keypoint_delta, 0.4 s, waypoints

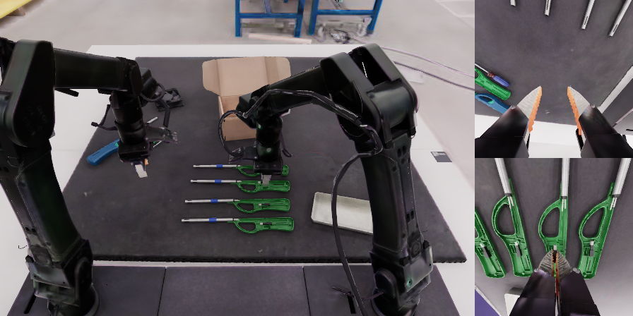R 71 592 543, 1 100 -1, 5 1 100, 5. L -233 525 530, 0 100 -1, 18 -1 -98, 40. Camera 623, 0 69 73, 100 1 0

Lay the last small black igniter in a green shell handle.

R504505502500500504500500494 L500500500502500495501501504
